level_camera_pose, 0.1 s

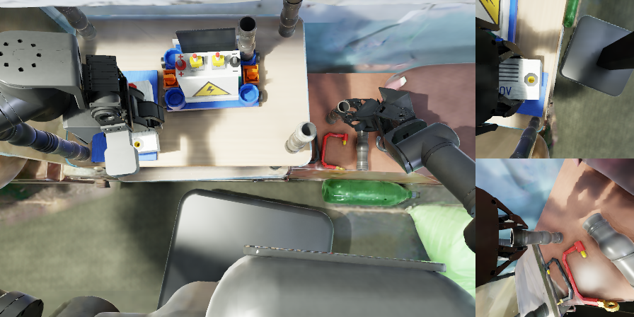R 334 927 305, -52 72 46, -67 0 -75, 37. L -220 654 164, -6 99 -9, -98 -8 -17, 80. Camera 730, 0 99 16, 100 0 0
R583732326448572546433500425037 L445664291494599491402492483080

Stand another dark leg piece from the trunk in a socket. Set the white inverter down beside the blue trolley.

R583732326448572546433499425027 L452663289500600490405497468066
